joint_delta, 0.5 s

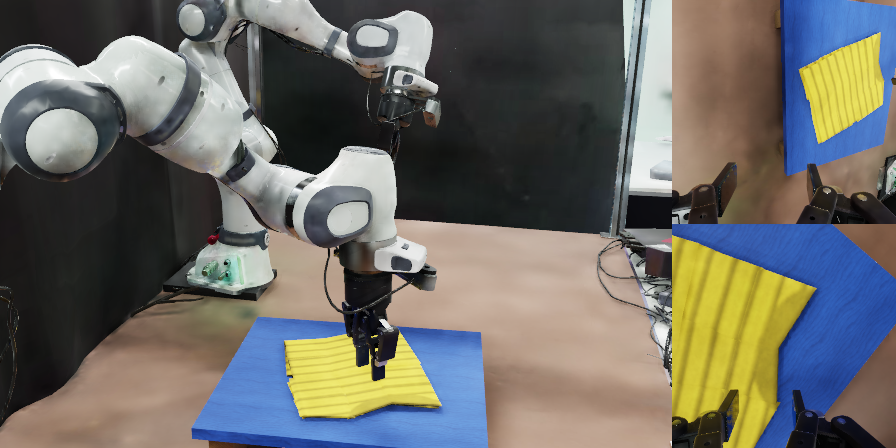R joints 15 20 28 -112 -15 130 9, 461 -119 179, 4 -1 -100, 66 -75 3, 47. L joints -7 -25 -3 -134 -30 105 -1, 386 346 377, -11 -46 -88, 6 -89 45, 61. Camera 668 -1144 765, -24 92 -31, 97 25 0

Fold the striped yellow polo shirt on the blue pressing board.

R519505484515484480495501 L507492502499494480513501
